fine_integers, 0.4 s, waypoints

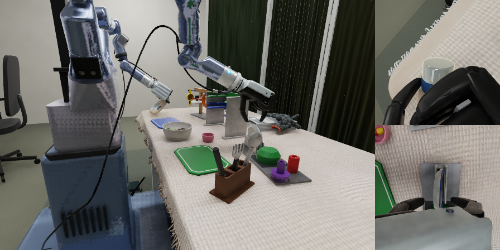R 508 -208 111, -1 0 -100, 99 -11 -1, 42, tips -11 66 133, -10 130 139, -16 85 83, -34 84 78, -53 89 76. L 313 468 84, 15 66 -74, 70 -60 -39, 40, tips 20 64 129, 24 126 135, 23 85 77, 39 86 69, 57 92 62. Camera 102 -782 286, 27 92 -28, 96 -28 0
50791,-20758,11084,-23363,-20854,124,4231,-1083,6611,13258,-999,12950,13910,-1639,8479,8318,-3420,8392,7823,-5343,8915,7559,31333,46799,8440,-23112,-8833,-5382,4004,2049,6399,12855,2360,12615,13522,2264,8498,7731,3915,8634,6909,5658,9237,6235

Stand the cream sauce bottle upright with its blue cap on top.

50801,-20737,11079,-23340,-20869,114,4829,-1084,6638,13253,-998,12923,13905,-1641,8478,8325,-3423,8391,7833,-5343,8915,7558,28878,45347,10777,-21132,-9739,-8587,0,2049,6389,12857,2360,12598,13519,2264,8498,7730,3914,8634,6909,5660,9237,6238
